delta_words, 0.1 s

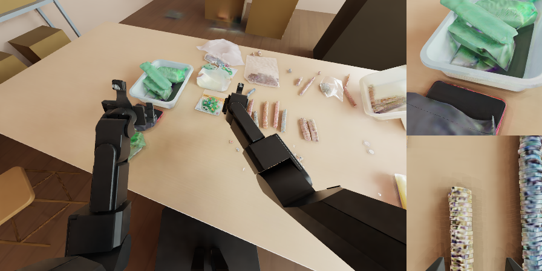R 151 522 441, 13 88 46, 96 1 -28, 39. L -241 365 342, -9 41 91, 99 12 4, 99. Base. Camera 562, 0 86 50, 100 0 0

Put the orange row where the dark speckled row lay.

R left 3 up 19 near 1 tipaway 0 open 1 L right 0 tipaway 0 B500500500
